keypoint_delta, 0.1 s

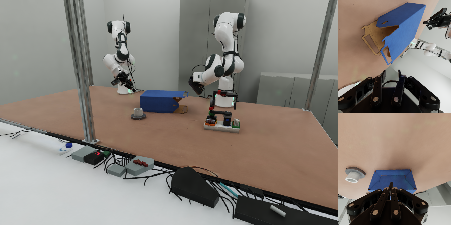R -284 347 1583, 63 77 -10, 15 0 99, 0. L 175 285 1465, -35 42 84, -63 -77 12, 45. Camera 487, 0 32 95, 100 0 0

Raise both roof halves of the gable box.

R500500501501500505499500496 L543512508467460482432472492
